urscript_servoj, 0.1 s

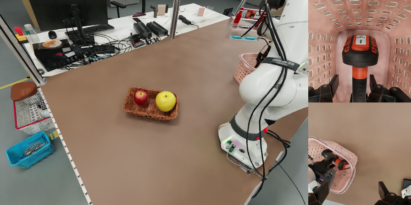R joints 19 -48 10 -150 27 103 19, 231 -289 370, -12 31 -94, -3 -95 -31, 88. L joints -39 31 -36 -114 28 138 25, 181 -62 96, 2 -3 -100, -89 45 -3, 60. Camera 2 1096 671, 48 -46 -75, -63 -77 8
servoj([0.3325, -0.8436, 0.1768, -2.6232, 0.4681, 1.8019, 0.3341]) # right
rq_move(0) # right
servoj([-0.6888, 0.5395, -0.6209, -1.9870, 0.4909, 2.4087, 0.4363]) # left
rq_move(83) # left

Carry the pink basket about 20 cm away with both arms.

servoj([-0.6405, 0.4342, -0.6691, -2.0154, 0.3765, 2.3204, 0.4082]) # left
rq_move(82) # left
